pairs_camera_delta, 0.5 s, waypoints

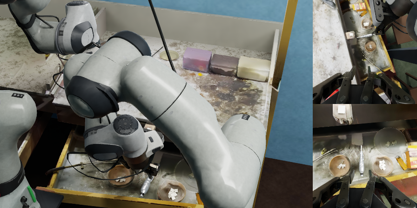R -43 243 1508, 14 53 84, 93 21 -29, 47. L -195 -20 1509, 12 82 55, -50 53 -68, 40. Camera 1025, 0 -79 -61

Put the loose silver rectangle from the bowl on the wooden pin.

R: position x=+3 y=-10 z=-15 rotation rx=+0.0 ry=-1.2 rz=-0.9 grip=-1 | L: grip=-1
